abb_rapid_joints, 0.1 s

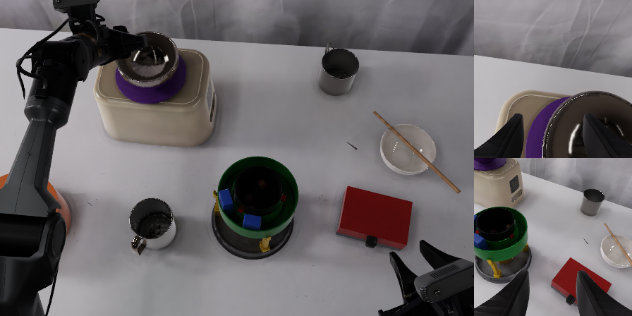R joints 15 36 -53 1 53 -4, 187 -212 335, 79 33 -52, 42 -91 7, 36. L joints -3 118 -114 -6 43 -7, 583 275 252, 73 -5 -68, 7 -99 15, 45. Camera 5 6 981, 43 3 -90, 7 -100 0
T_ROB_R: MoveAbsJ [14.9,36.0,-52.7,1.2,53.4,-4.1], vmax, fine, tool0;
T_ROB_R: g_MoveTo 36.3;
T_ROB_L: MoveAbsJ [-3.5,117.9,-114.1,-5.6,43.0,-6.5], vmax, fine, tool0;
T_ROB_L: g_MoveTo 44.6;

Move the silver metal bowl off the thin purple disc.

T_ROB_R: g_MoveTo 37.2;
T_ROB_L: MoveAbsJ [-3.8,118.7,-114.7,-6.3,43.1,-6.6], vmax, fine, tool0;
T_ROB_L: g_MoveTo 44.0;
